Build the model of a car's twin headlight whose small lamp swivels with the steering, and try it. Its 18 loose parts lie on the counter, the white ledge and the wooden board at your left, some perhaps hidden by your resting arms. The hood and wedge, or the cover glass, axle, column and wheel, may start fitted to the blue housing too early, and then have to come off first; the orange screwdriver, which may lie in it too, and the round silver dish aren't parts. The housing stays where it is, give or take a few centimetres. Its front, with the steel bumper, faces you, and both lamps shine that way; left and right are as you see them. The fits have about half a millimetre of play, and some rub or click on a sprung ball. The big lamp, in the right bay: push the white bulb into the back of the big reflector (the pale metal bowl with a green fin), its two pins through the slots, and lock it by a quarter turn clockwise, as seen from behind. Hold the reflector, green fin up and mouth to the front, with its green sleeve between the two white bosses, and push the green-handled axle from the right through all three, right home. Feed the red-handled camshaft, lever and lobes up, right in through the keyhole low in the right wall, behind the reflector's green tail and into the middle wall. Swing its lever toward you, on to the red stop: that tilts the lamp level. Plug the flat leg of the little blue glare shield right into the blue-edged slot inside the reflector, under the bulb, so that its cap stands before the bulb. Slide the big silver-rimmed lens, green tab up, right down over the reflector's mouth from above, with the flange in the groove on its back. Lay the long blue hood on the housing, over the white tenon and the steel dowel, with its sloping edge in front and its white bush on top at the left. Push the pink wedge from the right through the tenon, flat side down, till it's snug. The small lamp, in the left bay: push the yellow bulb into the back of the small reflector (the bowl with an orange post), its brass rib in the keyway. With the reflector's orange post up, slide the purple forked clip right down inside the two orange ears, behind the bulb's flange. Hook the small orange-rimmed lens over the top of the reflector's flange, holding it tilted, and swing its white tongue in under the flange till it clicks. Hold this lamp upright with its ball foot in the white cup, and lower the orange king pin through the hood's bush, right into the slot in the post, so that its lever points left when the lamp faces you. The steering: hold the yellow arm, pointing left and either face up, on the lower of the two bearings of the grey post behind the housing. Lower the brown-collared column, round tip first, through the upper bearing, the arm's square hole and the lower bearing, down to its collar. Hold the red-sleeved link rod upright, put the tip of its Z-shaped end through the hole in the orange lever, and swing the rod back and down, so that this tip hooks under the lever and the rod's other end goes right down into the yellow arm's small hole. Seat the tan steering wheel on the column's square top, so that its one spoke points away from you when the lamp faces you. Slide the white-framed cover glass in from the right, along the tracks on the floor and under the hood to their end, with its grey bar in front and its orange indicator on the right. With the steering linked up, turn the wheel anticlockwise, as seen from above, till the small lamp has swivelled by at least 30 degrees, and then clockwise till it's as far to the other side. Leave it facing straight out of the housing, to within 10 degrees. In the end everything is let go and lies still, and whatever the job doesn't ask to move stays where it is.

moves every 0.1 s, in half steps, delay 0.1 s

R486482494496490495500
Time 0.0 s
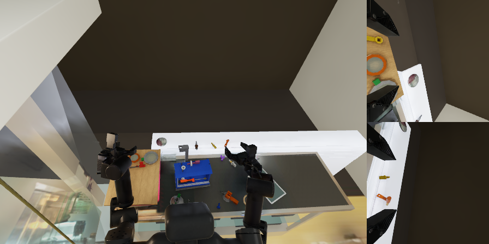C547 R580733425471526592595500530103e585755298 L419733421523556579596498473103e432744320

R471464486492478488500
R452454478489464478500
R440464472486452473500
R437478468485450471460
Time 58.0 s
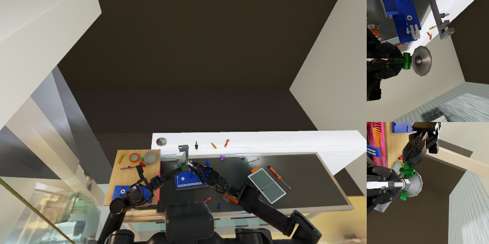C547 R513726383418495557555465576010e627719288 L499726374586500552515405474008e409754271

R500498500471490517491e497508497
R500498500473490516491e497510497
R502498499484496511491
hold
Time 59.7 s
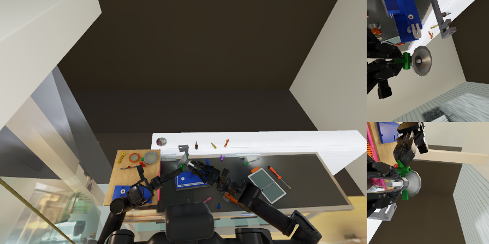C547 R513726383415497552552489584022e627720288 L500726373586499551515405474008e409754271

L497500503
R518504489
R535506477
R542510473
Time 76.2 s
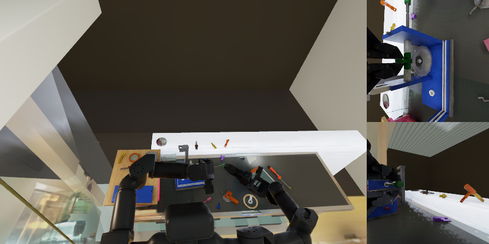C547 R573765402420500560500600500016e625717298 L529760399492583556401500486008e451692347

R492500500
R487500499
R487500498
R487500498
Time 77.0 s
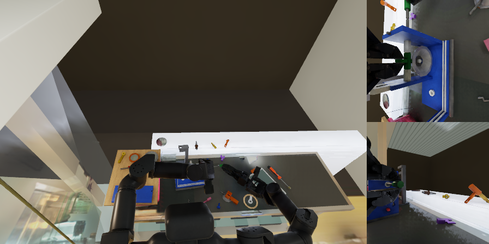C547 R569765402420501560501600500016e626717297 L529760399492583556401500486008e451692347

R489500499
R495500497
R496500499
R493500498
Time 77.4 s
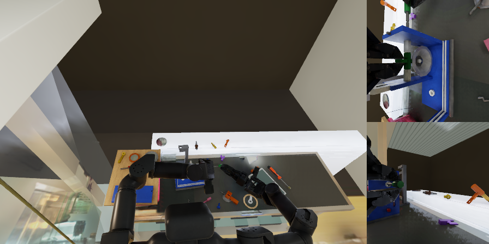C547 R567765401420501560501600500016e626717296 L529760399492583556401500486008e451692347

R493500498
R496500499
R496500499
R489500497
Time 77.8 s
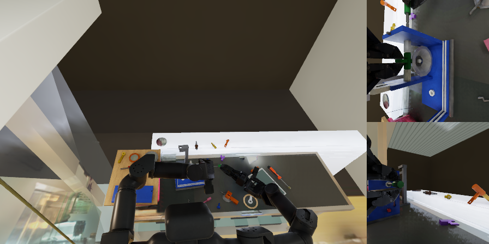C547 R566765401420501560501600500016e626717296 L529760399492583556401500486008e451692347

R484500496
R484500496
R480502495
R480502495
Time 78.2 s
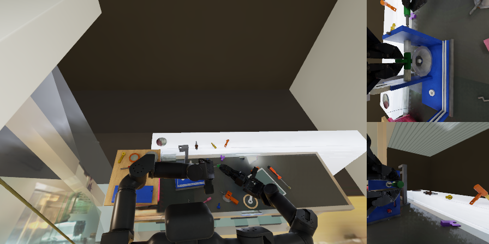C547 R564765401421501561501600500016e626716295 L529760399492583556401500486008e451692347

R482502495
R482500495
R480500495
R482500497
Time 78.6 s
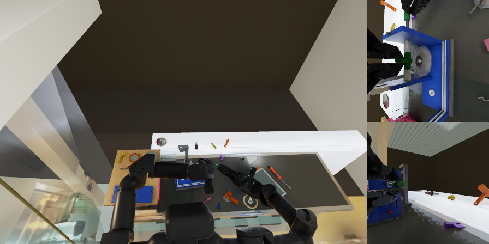C547 R561765401420501561501600500016e626717295 L529760399492583556401500486008e451692347

R484500496
R482500495
R482500495
R482500495
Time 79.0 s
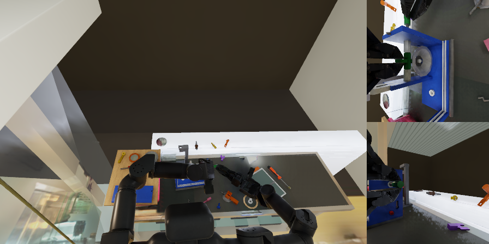C547 R559765401420501561501600500016e626717295 L529760399492583556401500486008e451692347

R482500495
R486500496
R491500496
R491500496
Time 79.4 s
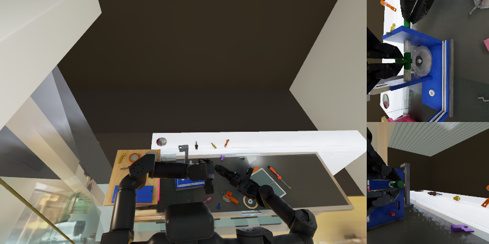C547 R557765400420501561501600500016e626717294 L529760399492583556401500486008e451692347

R491500496
R491500496
R491500496
R491500496499498502490
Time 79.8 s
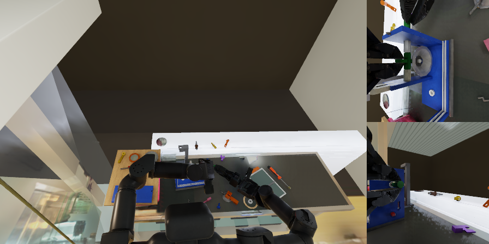C547 R556765400420501561501600500016e626717294 L529760399492583556401500486008e451692347

R488500495
R482500495
R480500495
R479500493
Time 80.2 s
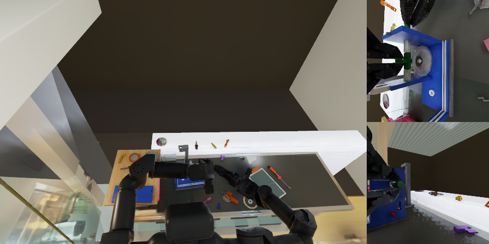C547 R555765400420501561500600500016e626717294 L529760399492583556401500486008e451692347

R477500494
R482500495
R486500496
R488500495
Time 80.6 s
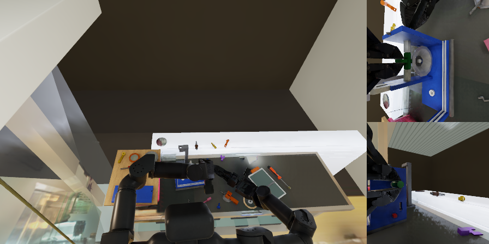C547 R552765400420501561500600500016e626718294 L529760399492583556401500486008e451692347

R486500496
R488500495
R488500495
R490500495
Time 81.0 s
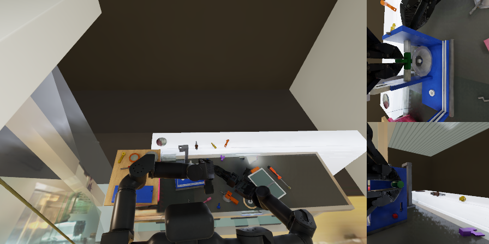C547 R552765400420501561500600500016e626718294 L529760399492583556401500486008e451692347

R491500496
R493500496
R493500496
R494500495
R495500497
R495500497
R497500497
R497500497
R497500497500498500514 L500500500502500499514
R497500497500498500514 L500500500502500499514
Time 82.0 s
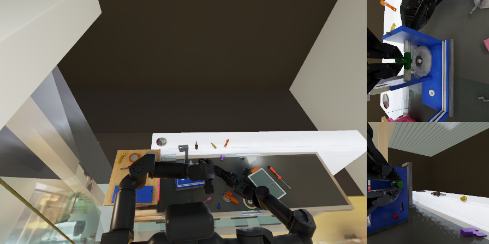C547 R551765399420500560500600499016e626718294 L529760399492582556401500486008e451692347

R498500499500500500512 L500502500500500500512
R506498507500502500505 L500502500500500500505
R506500505
R507500504
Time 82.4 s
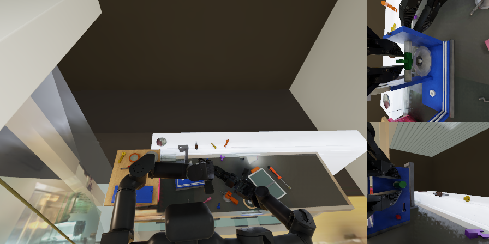C547 R550765398419500559499600499028e626718294 L530759399492582556401500486021e451692347

R503500503
hold
R521500492 L501484489
R538500481502502499500 L502466479
R546504472 L505454476
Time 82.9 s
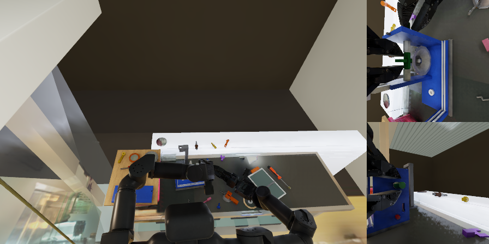C547 R552764398420500560499600500028e626717294 L529758397492582556401500487021e450692347

R541506467 L505452476
R521504477 L494456458496496495500
R503506489 L484458444493494492500
R496502495 L454458434486484481500e430480497
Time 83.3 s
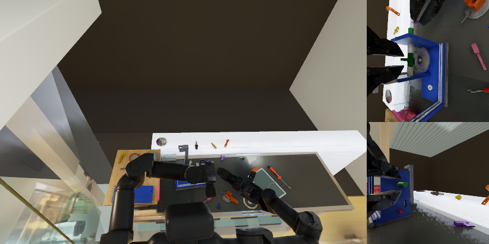C547 R559765394420500561500600500028e629713291 L529750389493584554401501485021e447689347

R497502497 L428458429478476469500e395482491
R497502497 L406458448475472465500
R497502497 L399466460472470462500
R499502496 L396476472471468458500
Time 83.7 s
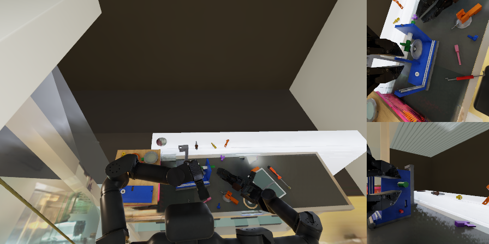C547 R559765394420500560500600500028e629713291 L515743376504592539407518467021e427688344

L394482479469466459500e357528431
L392488485470464461512e365528416
L390486494472464462512
L389494499470464461509
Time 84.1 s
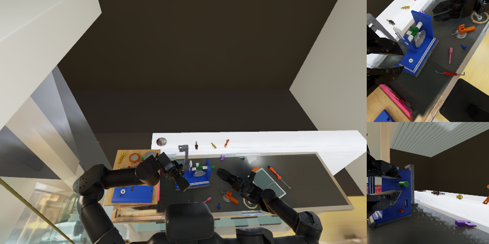C547 R559765393420500560500600500028e629713291 L495740371524595521425532442027e400694330

L387496506469464459500
L385500514470464461500
L385504519469464463500
L386508523468464461500
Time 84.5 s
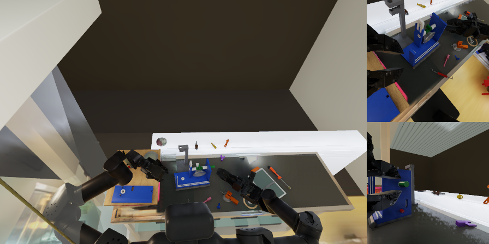C547 R559765393420500560500600500028e629713291 L475738371549587509452535420032e382698308

L386510529470464461500
L385516535469464463500
L388518539469464465500
L393522548469466465500
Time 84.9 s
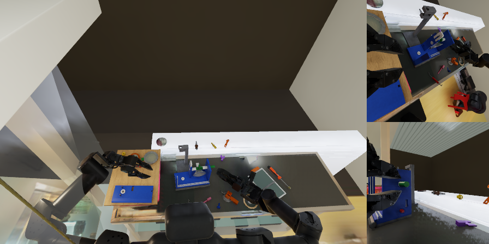C547 R559765393420500560500600500028e629713291 L454739376570571505482525405032e375698294

L395528553469468465500e507534504
L405536567472470467500e520550532
L416542576476472467500
L447540576483482478500
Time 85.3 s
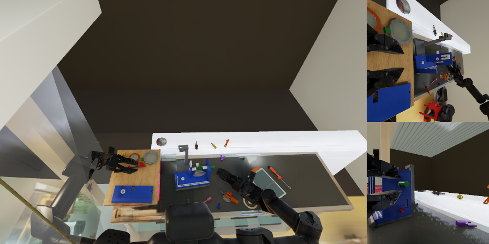C547 R559765393420500560500600500028e629713291 L433744388584553509507506400032e377704297

L471532573492490486500
L494510545498496492500
L501498518
L499494502
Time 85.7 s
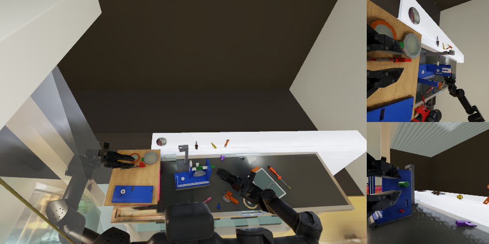C547 R559765393420500560500600500028e629713291 L427750399588546512514498401033e384711307

hold
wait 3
L514506504502500499500
L527514507
L532518503502500499500
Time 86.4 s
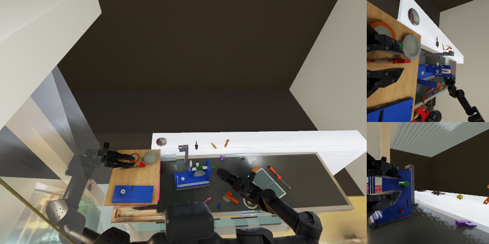C547 R559765393420500560500600500028e629713291 L428750400588546513515499401033e384711307

L518512499
L514510498
L515510502
L517512501
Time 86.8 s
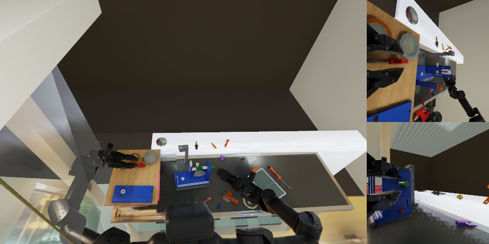C547 R559765393420500560500600500028e629713291 L432752400588546513515500401033e384712307

L516512499
L510508499
L510508499
L513510501
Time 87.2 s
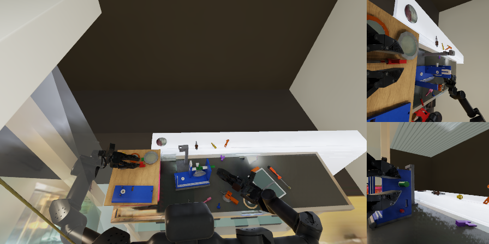C547 R559765393420500560500600500028e629713291 L434753401588546513515500401033e385713307

L514510498
L510508497
L506506498
L502504499500500500467
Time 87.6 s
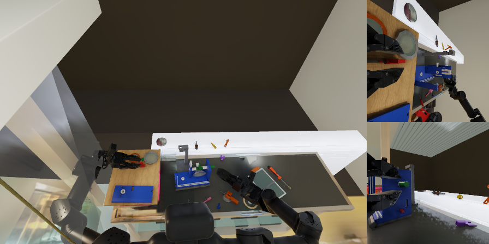C547 R559765393420500560500600500028e629713291 L436754401588546513515500401033e385713307

L502504499500500500467
L502504499500500500478
L502504499500500500491
L502504499500500500491
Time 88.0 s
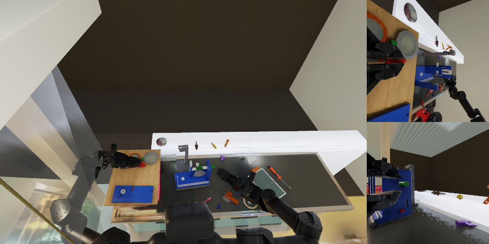C547 R559765393420500560500600500028e629713291 L436754401588546513515500401010e385713307

L502504499500500500491
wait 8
R515478502509496495500 L500478500
R530456502519490488500 L500454500
R520438513537484477500 L499436502
R498432515550476471500 L497432503
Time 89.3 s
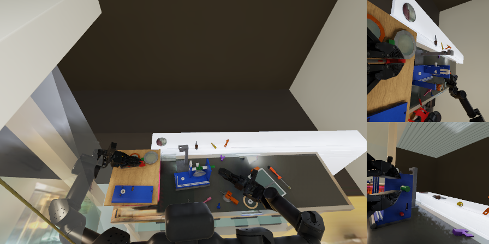C547 R561760392416500555506599510028e629711291 L437750400588546513515499401010e384711306

R477430515554474470500 L523450500509498508491
R467434516556474471500 L549466496515494515491
R451438512556472471500 L580472487519494524491
R446442514554474472500 L593474484523492529491
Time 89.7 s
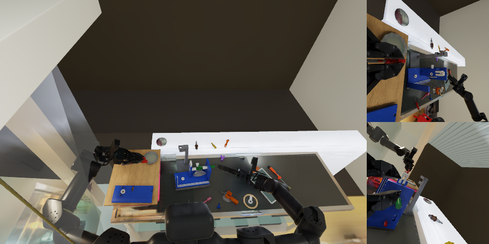C547 R557750393407503537522584549028e629709295 L444742401583552520519507402010e381706303

R441442513554472472500 L606466478525492528491
R436446510556472471500 L606466478523492531491
R431446512557472473500 L607464480523492531491e514504527
R427452508554472472500 L611460482527492528491e530516554
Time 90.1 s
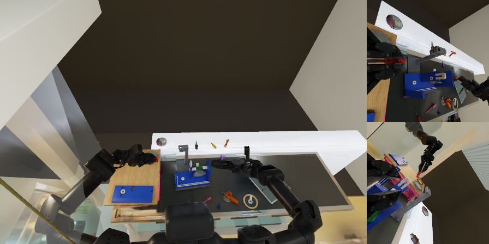C547 R545741395403514521525553581028e626710301 L463739398567565536524527407010e379702302

R422454510554472472500 L601464483523496522491
R419456507554472472500e472512546 L585470484518498518491
R412458507552472472500e466514549 L548476494511500509491
R410458507553472474500 L522486496
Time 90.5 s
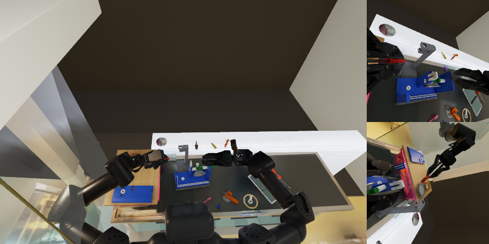C547 R530736397406532510514513598028e622711310 L480734396555569548523542413010e385705312

R404464505550470473500 L499496502
R399472502550470473500
R390478503549472475500
R386484502547474474500
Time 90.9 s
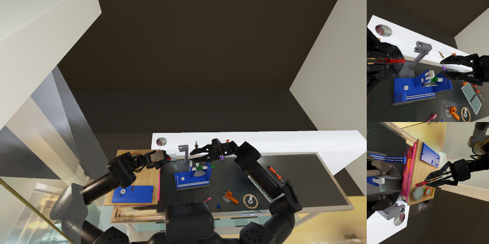C547 R512731398413549506493475597028e613711321 L481733396555568548522544413010e386705313

R396496499534480482500
R410504497522486489500e447510540
R451508497509494495500e468512520
R480498497
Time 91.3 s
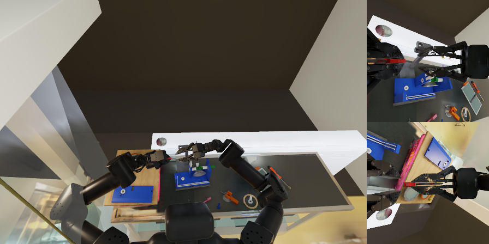C547 R493732398419558508477457587028e603711331 L481733396555568548522544413010e386705313

hold
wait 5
R486508502
R474516503
R471520500498498501500
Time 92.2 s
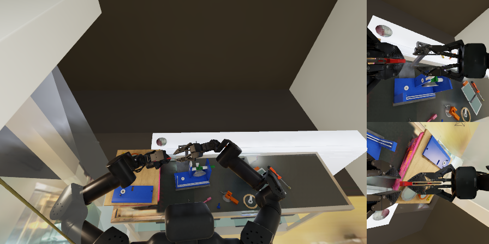C547 R490732399418557508478456587028e601712332 L481733396555568548522544413010e386705313

R484516501
R486514502
R485512500
R485512498
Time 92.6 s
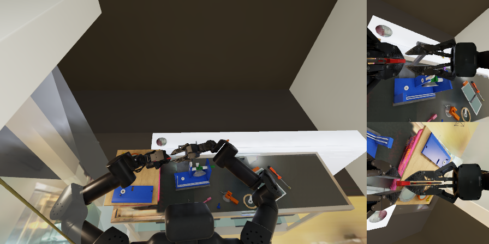C547 R487735399418557507477457587028e598714333 L481733396555568548522544413010e386705313

R487512499
R492510500
R492510500
R490512501
